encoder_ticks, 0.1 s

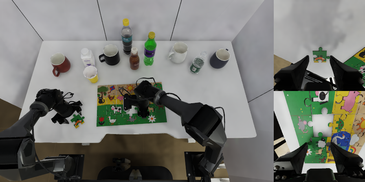R joints 45 113 -78 -1 60 -45, 257 -44 27, -4 -2 -100, 100 3 -4, 69. L joints 1 86 -43 -4 57 -33, 214 299 35, -11 -7 -99, 60 -80 -1, 63. Camera 0 -8 850, 39 -1 -92, -1 -100 0
2561,3339,1164,2034,2735,1535,69,2065,3024,1556,2000,2693,1676,63

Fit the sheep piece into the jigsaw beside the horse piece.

2560,3348,1163,2038,2723,1526,63,2071,3033,1562,1992,2683,1677,64
